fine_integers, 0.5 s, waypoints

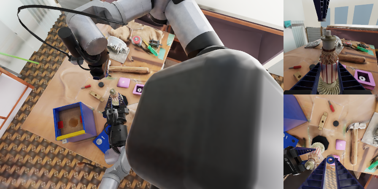R 378 -239 236, 10 2 -100, 17 -99 0, 21. L 330 -184 137, 42 -91 0, -91 -42 1, 38. Camera 131 17 889, 9 -31 -95, -96 -29 0
37840,-23928,23594,-31173,-2607,-1537,2142,32998,-18382,13661,15231,-9676,15128,3847

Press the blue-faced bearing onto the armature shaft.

34226,-19683,24895,-31160,-2657,-1692,0,32995,-18387,13669,15232,-9677,15124,0
